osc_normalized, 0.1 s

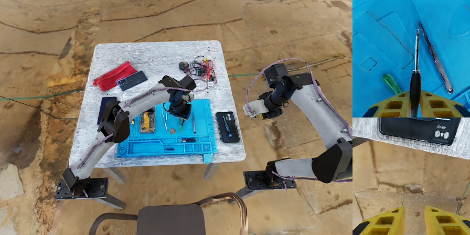R 236 -361 175, 16 2 -99, 96 24 16, 19. L 300 -50 49, -5 -28 -96, -44 -85 28, 8. Camera -170 13 876, 49 -3 -87, -5 -100 0

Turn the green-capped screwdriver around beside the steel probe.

[0.000, 0.000, 0.000, 0.000, 0.000, 0.000, 0.60, -0.008, -0.009, -0.009, 0.001, 0.048, 0.102, 1.00]
